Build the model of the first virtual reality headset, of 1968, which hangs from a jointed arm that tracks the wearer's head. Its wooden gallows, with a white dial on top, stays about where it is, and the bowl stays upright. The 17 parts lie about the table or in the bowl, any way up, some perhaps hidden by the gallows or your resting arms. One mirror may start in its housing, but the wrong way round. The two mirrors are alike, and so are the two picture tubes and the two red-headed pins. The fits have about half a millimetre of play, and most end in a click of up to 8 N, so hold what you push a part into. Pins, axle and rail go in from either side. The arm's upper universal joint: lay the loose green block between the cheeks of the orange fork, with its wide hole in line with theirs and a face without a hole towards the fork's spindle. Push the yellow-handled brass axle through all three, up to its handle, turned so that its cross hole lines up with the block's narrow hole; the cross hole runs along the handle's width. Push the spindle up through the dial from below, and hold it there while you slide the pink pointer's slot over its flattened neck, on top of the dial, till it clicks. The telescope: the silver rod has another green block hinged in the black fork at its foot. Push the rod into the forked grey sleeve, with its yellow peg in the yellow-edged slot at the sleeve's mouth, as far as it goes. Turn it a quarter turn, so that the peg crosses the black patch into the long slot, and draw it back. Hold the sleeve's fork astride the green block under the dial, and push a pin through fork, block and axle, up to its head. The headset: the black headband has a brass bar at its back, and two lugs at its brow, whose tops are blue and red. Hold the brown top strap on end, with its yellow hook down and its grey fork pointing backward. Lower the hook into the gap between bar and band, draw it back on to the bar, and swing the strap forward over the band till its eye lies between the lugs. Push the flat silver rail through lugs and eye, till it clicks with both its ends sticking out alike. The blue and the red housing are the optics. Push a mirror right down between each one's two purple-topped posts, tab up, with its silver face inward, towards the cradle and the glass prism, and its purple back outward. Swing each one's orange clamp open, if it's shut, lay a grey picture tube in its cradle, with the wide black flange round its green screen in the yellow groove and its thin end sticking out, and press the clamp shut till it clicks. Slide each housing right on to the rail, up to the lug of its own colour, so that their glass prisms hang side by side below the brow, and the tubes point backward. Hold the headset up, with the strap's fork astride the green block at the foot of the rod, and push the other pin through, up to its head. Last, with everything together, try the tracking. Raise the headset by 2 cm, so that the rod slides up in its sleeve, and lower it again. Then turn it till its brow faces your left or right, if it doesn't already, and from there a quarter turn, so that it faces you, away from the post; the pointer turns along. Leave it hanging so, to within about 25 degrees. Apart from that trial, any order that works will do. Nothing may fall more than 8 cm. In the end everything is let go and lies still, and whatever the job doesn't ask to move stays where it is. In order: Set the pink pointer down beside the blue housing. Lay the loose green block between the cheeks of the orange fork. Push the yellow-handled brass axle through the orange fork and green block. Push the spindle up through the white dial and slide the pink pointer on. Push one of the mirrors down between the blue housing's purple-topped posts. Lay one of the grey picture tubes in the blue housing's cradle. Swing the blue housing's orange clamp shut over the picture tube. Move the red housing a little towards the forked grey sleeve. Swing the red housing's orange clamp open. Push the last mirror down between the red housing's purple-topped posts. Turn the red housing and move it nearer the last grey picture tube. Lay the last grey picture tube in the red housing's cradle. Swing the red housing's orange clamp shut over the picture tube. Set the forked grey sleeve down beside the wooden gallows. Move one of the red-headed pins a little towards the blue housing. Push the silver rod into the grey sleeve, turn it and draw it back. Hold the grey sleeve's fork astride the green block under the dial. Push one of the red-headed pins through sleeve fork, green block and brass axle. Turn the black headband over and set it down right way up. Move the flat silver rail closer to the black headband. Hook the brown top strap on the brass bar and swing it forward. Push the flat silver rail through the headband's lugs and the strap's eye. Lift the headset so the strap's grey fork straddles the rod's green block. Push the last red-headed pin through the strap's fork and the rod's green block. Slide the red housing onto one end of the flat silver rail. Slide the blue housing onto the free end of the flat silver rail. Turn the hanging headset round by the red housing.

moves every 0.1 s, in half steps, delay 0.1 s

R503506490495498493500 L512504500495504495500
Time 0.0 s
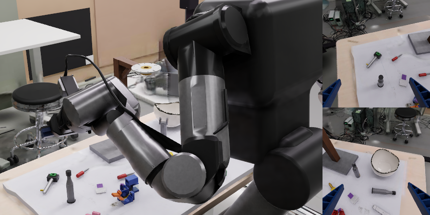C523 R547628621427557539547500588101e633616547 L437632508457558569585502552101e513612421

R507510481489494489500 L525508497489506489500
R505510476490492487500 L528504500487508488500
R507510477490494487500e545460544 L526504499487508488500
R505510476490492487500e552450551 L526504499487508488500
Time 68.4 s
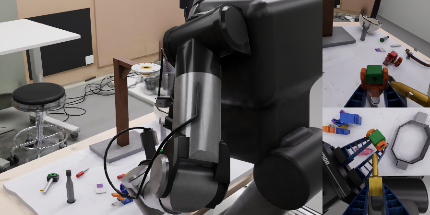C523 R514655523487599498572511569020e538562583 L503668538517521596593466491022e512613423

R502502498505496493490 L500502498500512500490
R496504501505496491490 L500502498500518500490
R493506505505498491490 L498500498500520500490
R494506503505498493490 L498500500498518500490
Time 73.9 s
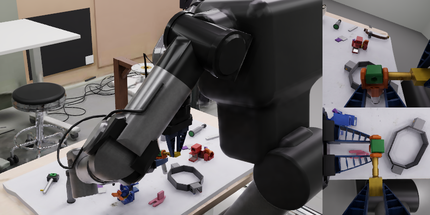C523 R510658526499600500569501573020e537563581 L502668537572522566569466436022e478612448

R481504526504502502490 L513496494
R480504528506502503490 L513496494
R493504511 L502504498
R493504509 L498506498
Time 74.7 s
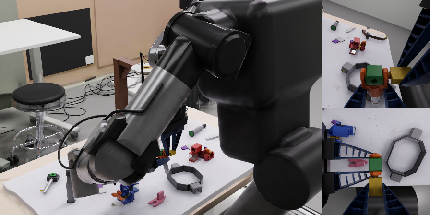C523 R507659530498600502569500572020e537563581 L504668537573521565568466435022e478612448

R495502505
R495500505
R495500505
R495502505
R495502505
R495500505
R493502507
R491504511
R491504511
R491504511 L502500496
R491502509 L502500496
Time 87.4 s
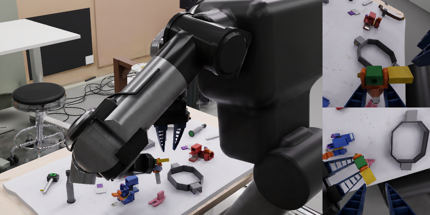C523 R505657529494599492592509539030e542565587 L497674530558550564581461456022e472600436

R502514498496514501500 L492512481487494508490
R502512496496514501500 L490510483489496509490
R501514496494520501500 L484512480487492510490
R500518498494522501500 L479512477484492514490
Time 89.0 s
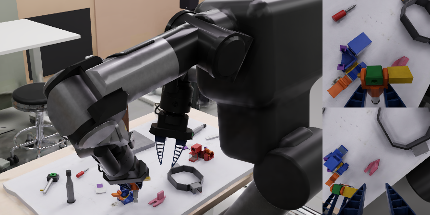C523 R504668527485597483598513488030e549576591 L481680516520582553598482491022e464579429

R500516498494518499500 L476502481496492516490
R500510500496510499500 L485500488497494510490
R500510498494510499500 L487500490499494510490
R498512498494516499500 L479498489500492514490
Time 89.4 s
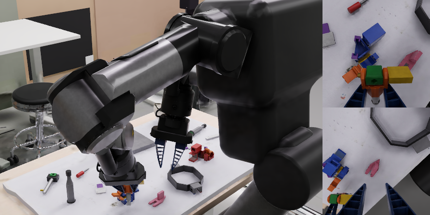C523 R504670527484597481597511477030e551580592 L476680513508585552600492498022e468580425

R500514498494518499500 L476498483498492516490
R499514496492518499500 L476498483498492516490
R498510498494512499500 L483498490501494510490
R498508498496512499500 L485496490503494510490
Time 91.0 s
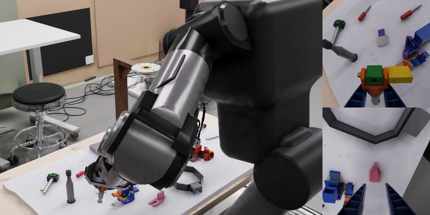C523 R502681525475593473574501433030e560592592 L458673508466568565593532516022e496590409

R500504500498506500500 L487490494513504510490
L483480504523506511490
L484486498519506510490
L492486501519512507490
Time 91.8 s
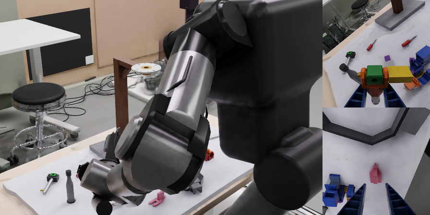C523 R502681525474593473573500431030e561594592 L457665511479540589594534507022e495589409

L519494508516530486490
L523496507512534485490
L524498505508534485490
L524500503506534483490
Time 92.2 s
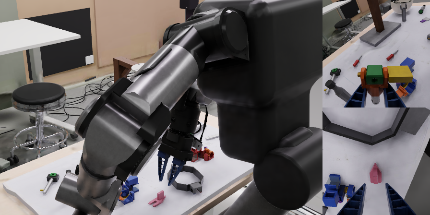C523 R502681525474593473572500431030e561594592 L461663513504531595597522489022e479585416

L526500501505534480490e439494555
L512502502499518490490e452488540
L508502499497518490490
L523502497498524484490
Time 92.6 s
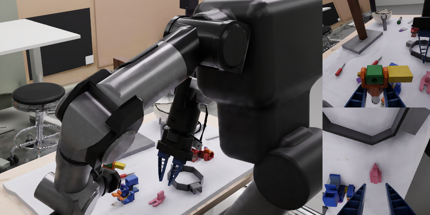C523 R502681525474593473572500431030e561594592 L466662513524527593596510472022e470584424

L512502500497518490490
L512502498495518489490e471498539
L515502494496520485490e468500546
L513502494496520485490
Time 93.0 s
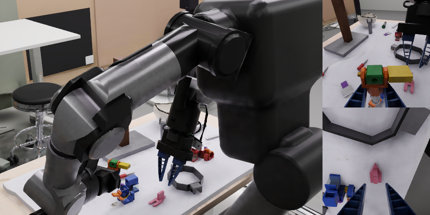C523 R502681525474593473572500431030e561594592 L469663512538526589592501461022e466585430

L513504496494518487490
L513504496493516489490
L509502495493514489490
L509502493493514489490e481502542
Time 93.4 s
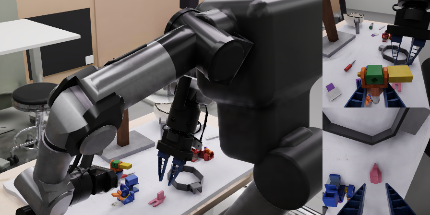C523 R502681525474593473572500431030e561594592 L472663511552525582585489449022e462587438

L507502495495514491490e480500544
L509504493493514491490
L509504495493512491490
L509504493493512491490
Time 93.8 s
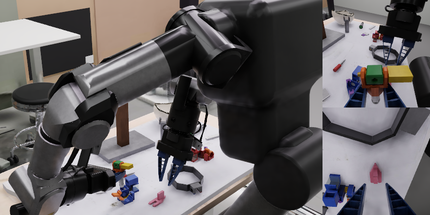C523 R502681525474593473572500431030e561594592 L474663510561524576579480442022e460588445

L507502495493510491490
L505502495493510491490e491504539
L507502493493512491490e492506543
L509504491493514491490
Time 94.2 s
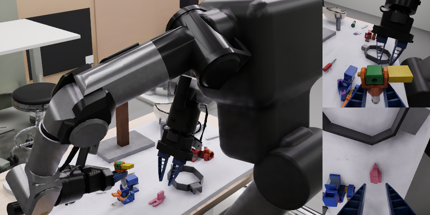C523 R502681525474593473572500431030e561594592 L475663509567522571574473439022e459590450

L507502493493512491490
L507504495493510493490
L502502496496506498490
hold
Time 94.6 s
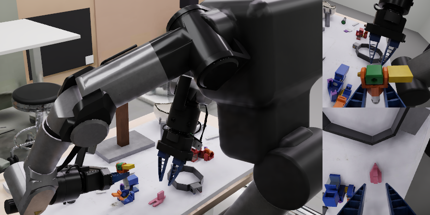C523 R502681525474593473572500431030e561594592 L476663508574521564567466434022e460594456

hold
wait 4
R497510496500500500496
R493516493
R493518489
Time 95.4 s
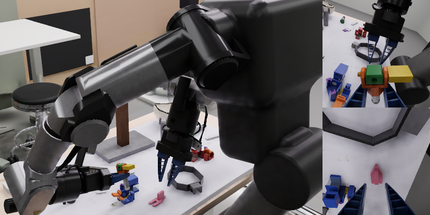C523 R501682525474593473572500431027e561594591 L476663508574521564567466434022e460594456

R495518489
R495516489498498500500
R495514489
R499512494
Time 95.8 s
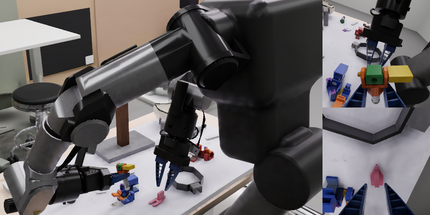C523 R500685523474593473572500431027e560596589 L476663508574521564567466434022e460594456

R499512492
R499512494
R499512492
R499512494
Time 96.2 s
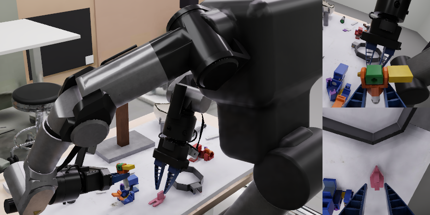C523 R499687523474593473572500431027e559597588 L476663508574521564567466434022e460594456

R499510494
R499510494
R499510494
R501510494
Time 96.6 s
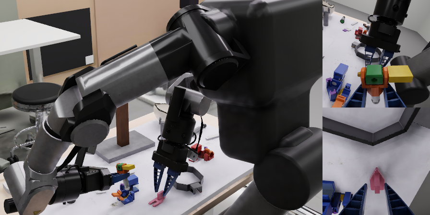C523 R499689522474593473572500431027e559598587 L476663508574521564567466434022e460594456

R501510494
R499512494
R499512494
R499510494
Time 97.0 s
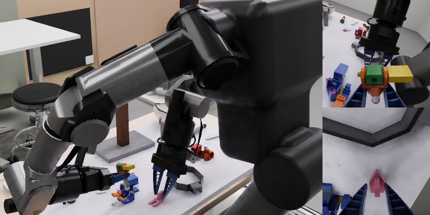C523 R498691522474593473572500431027e558599586 L476663508574521564567466434022e460594456

R501506494498498500473
R501502496498498500473
R502502498500500500487
R502502500500500500494
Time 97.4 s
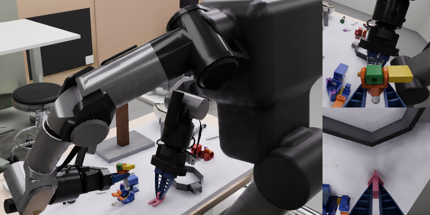C523 R498691521474592472572500431008e558599585 L476663508574521564567466434022e460594456

R504502499500500500494
R504502499500500500494
hold
hold
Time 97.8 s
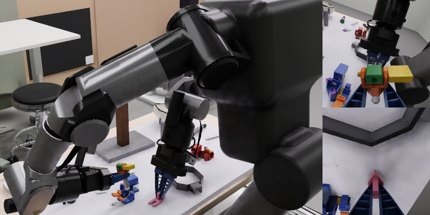C523 R498691521474592472573500431008e559599585 L476663508574521564567466434022e460594456

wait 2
R504490502 L499498504505500505490
R505478505 L501496508511500507490
R499468506 L502494512513500508490
R495464507 L502494512511500507490
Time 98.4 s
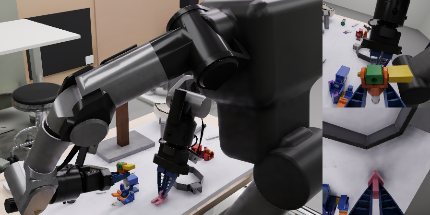C523 R500690521475593472573499431008e559598587 L476663509573521565568472432022e460593456

R495464507499500504494 L503494510511500507490
R493474505 L501496508509500505490
R493478509499498506494 L501496506507498505490
R494474515499498510494 L503498506507498505490e494490499
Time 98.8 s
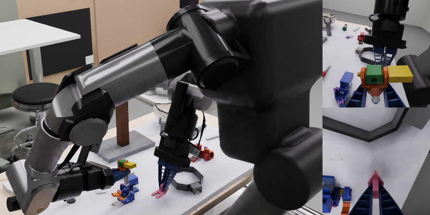C523 R501684522474592471573500432008e561596590 L477662511572520566569481430022e459592455

R495470520500498512494 L503496506507500505490
R496470518499498510494 L503496506505502505490
R498470516499496510494 L503496508507500505490
R496470518499498510494 L501496508509500507490
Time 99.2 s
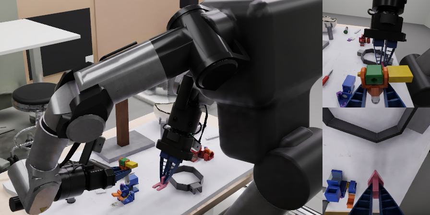C523 R501680526469590470574503433008e564594594 L477661512572520567570487429022e458591455

R496468518498498512494 L501496510509500505490
R494470517498498512494 L501496508507498505490
R496472518499496510494 L503496506507498505490
R498472518499496510493 L501494506507500505490
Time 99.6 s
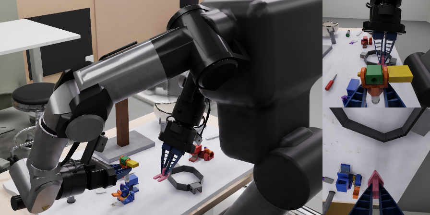C523 R502675529464588469575508435008e569591599 L478661513571519568570495429022e458590455

R495470520498498512494 L501496508507500505490
R496470518498498512494 L501496508507500505490
R498470518499498510494 L501496508507500505490
R498470518498496512494 L501496508507500505490
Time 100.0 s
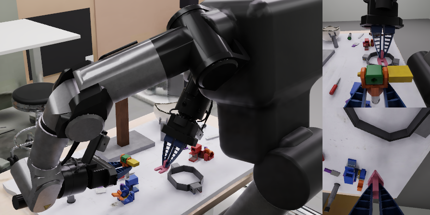C523 R503670533459585467576512436008e574588603 L478660515570518569570502428022e458589454

R495470520498496512494 L503496506507500505490
R497472520499498510494 L503496506507498505490
R495480511499500508494 L502498502
R495478511501498508494 L501498504506500503490
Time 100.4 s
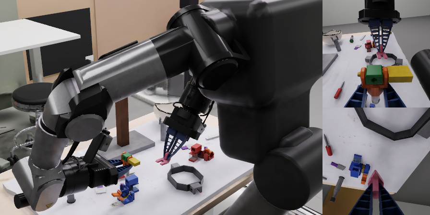C523 R503666536454582466576516437008e579584606 L478659516570518570570508429022e458589453

R498474514499496510494 L501496506507500505490
R497470520498496512494 L503496508507500505490
R497472522498498512494 L503496506507500505490
R497470520501498510493 L501496506507498505490
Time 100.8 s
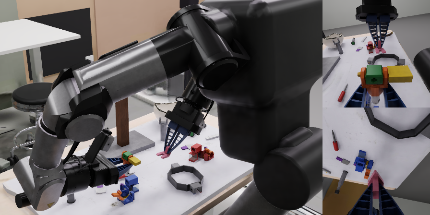C523 R504662539451579464577519439008e583582607 L478659517569517570569514429022e458589453

R497470520501498510493 L501498506507498505490
R496468518498496512494 L503496508507500505490
R495470520498496512494 L503496508507500505490
R496482514501498508494 L501496506506500503490
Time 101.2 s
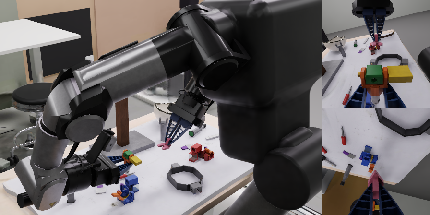C523 R504657542446575462576524440008e588578609 L478658518568516571568521430022e458589453

R498482512501500506494 L501498504506500503490
R500476514499498510494 L501498506507498505490
R498470518498498512493 L503498506507498505490e496494503
R501474520501498510494 L501496506507500505490e495492505
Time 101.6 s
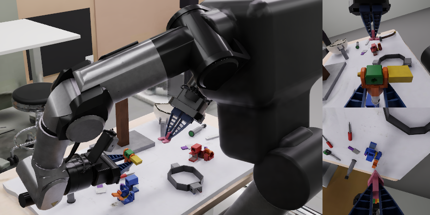C523 R504653545443572461576528441008e592575611 L479658520568515572567527431022e458589453

R502474518501498510494 L503496506505502505490
R500472518499498510493 L503494510507500505490
R500472518499496510494 L503494510509500507490
R499472520501496510494 L501496508507498507490
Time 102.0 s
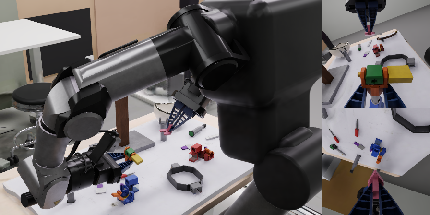C523 R505648549439568459575532442008e597571612 L479657521568514572566533432022e458588453

R498482514501498508494 L501498504
R498482512501500508494 L501496504506500503490
R500476514501498510494 L501496506507500505490
R500472518501498510493 L501496508507500505490
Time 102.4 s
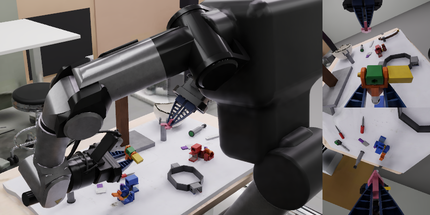C523 R506644552435564458573537443008e601567612 L479656522567514573564539434022e457588453

R501472520501498510493 L503496506507500505490
R502472518501498510493 L503496506507498505490
R502472518501498510493 L503498506507498505490
R500472518500498512493 L501496506507500505490
